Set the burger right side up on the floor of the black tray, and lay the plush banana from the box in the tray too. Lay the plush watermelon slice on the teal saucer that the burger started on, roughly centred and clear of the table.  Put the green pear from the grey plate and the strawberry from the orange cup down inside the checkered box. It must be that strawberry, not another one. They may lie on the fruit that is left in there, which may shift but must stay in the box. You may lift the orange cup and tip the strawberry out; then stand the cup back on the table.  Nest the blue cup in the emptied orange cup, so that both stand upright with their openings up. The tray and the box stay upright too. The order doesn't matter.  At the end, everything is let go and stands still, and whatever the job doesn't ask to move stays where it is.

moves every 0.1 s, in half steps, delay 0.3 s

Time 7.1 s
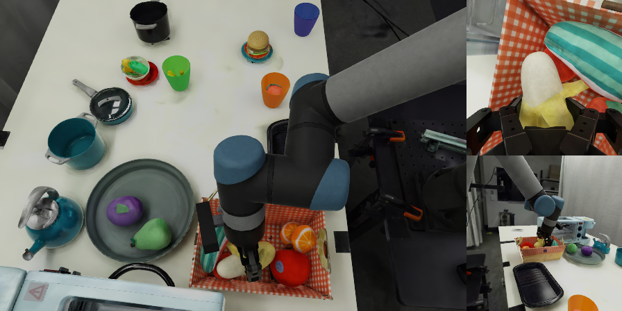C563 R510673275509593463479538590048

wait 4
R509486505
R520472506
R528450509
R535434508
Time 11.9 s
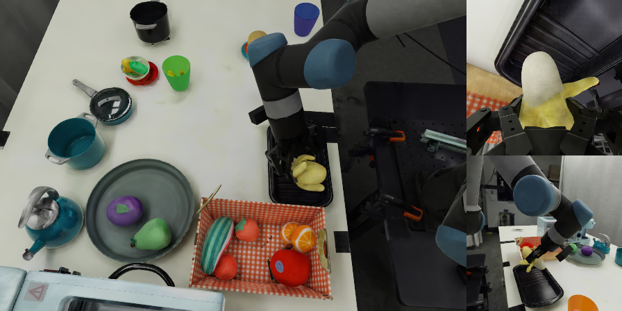C563 R542668323534578448583500555048

hold
hold
hold
hold
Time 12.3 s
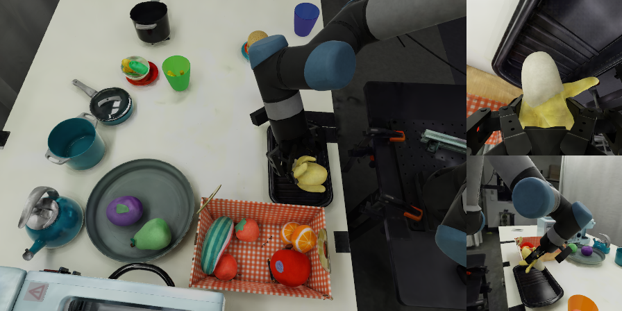C563 R543669323534578447584500555048

R498506501
R499514503
R499520503
R501524502
R502526504500502500490
R504526503
R504524503
R502518504
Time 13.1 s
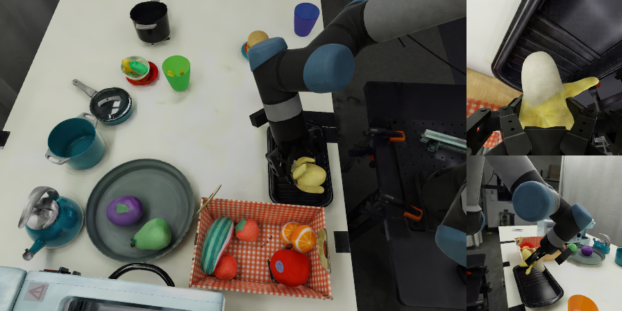C563 R543671323534578447584500555048

R501516502
R501514502
R501514502
R501514502
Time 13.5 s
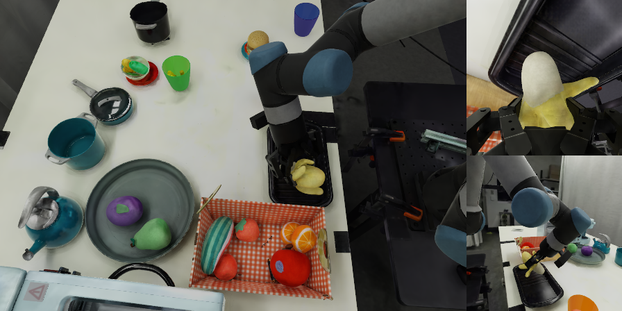C563 R543674323534578447584501554048

R501514502
R501514502
R501512502
R503510501
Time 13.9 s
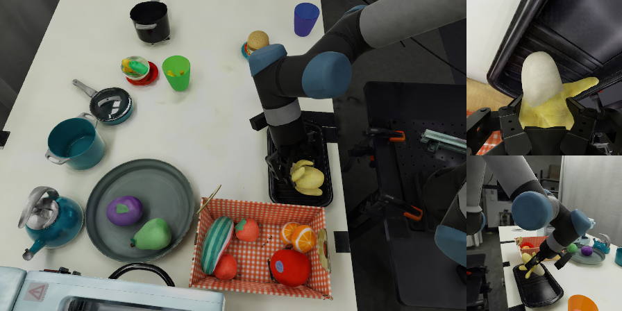C563 R543675323534578447584501554047

R503510501
R502510499
R500510500
R500510500
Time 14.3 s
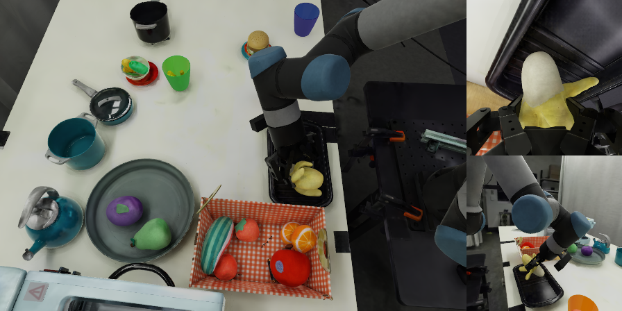C563 R543677323534578447584501554047

R501510502
R501508502
R501508502
R501508502
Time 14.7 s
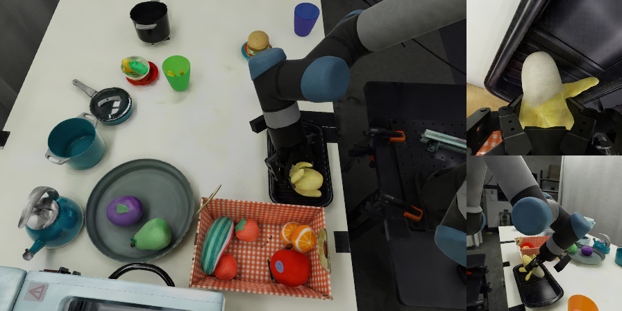C563 R543678323533578447584501554047

R501508502
R500506500
R502504499
R502502499
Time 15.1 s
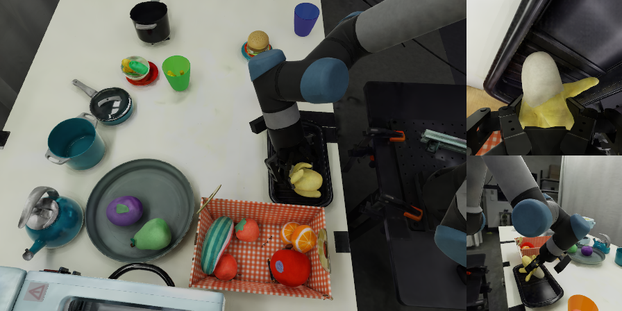C563 R543679323533578447584501554047

R502502499
hold
R501502502502500499517
R501500502500500500517
R501500502500500500517
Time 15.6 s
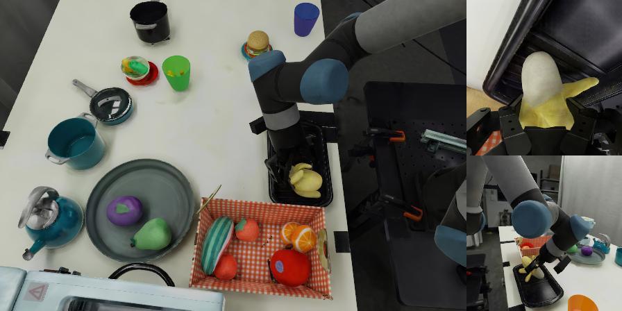C563 R543679323533578447584501554047

R500500500500500500517
R500500500500500500516
hold
hold
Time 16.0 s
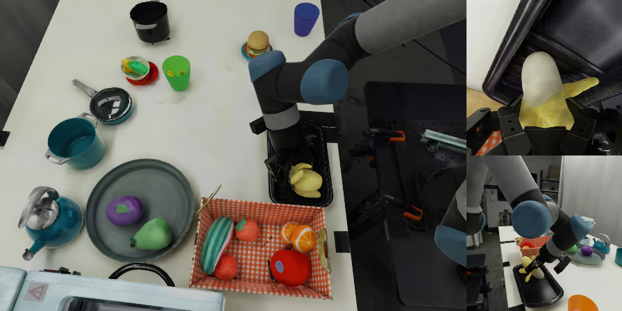C563 R543679323533578447584500554055

hold
hold
hold
hold
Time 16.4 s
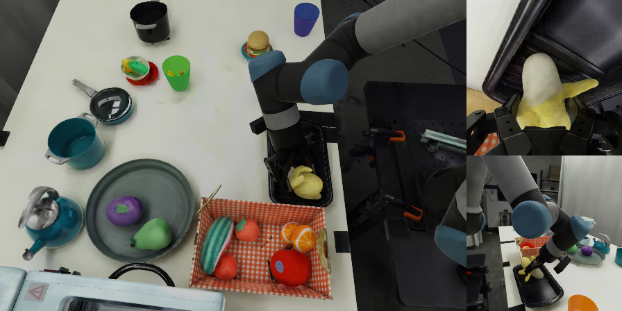C563 R543679323533578447584500554064

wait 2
R494486510
R489472519
R478446537
R467424553
R464410570504500503521
R464402579504502505521
R471412575507502506521
R477426568508502507521
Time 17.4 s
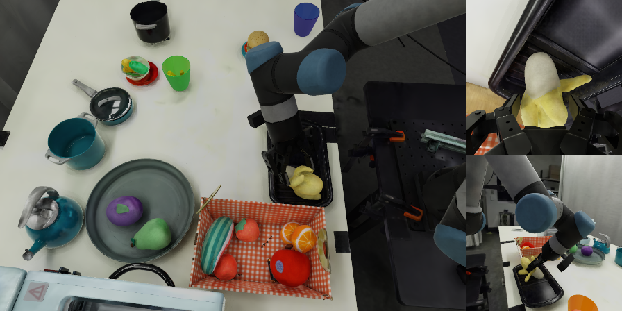C563 R541674327534578447584500554064

R485448549507502506510
R491466533504500505500
R494478520
R497486512
